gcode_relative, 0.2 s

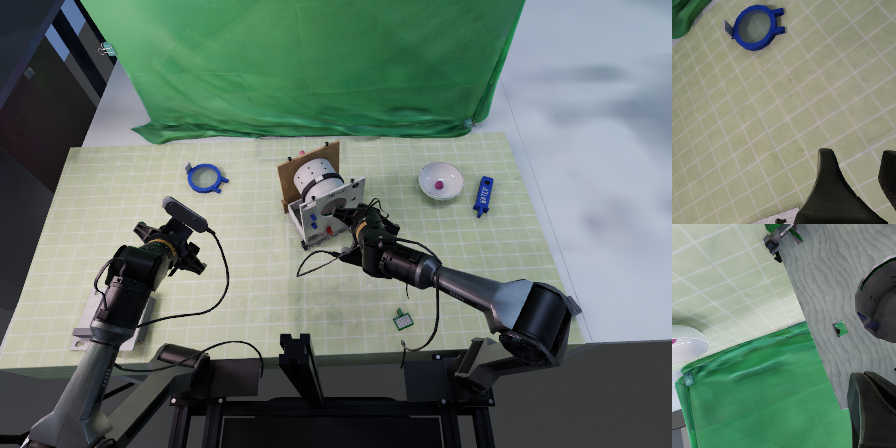R 318 -67 197, 79 8 -61, 14 94 31, 0. L 214 303 229, 58 11 -81, -43 -80 -42, 31. Camera -136 -10 934, 49 0 -87, 1 -100 0

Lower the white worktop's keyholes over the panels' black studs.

T1 G91 G1 X-1.5 Y-14.0 Z0.6 A5.7 B2.3 C-5.3 S0.0
T2 G91 G1 X-7.9 Y18.9 Z-15.3 A6.7 B3.7 C-1.8 S30.8
